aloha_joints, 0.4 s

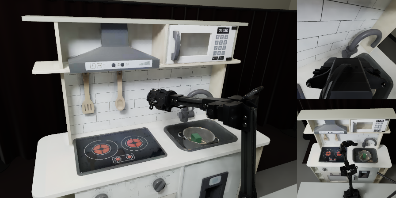R joints 12 13 2 -66 62 68, 417 -46 111, 52 -72 -46, -63 -69 37, 38. Camera -199 339 419, 84 -40 -37, -41 -91 4
[0.202, 0.228, 0.030, -1.151, 1.088, 1.179, 0.73]

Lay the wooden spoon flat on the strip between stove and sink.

[0.470, 0.212, 0.110, -1.615, 0.944, 1.757, 0.71]
